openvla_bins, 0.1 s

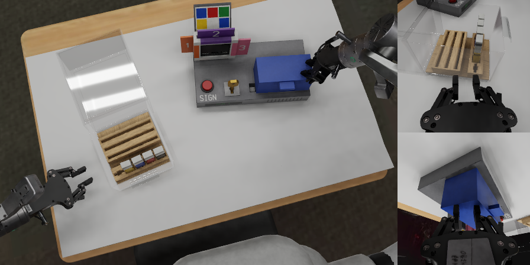R 249 -144 1010, -34 6 94, -44 87 -22, 22. L -253 97 988, 77 -43 47, 56 80 -19, 22. Camera 1058, 0 -25 -97

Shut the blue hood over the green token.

128 128 128 128 128 128 79 128 127 127 128 128 128 82
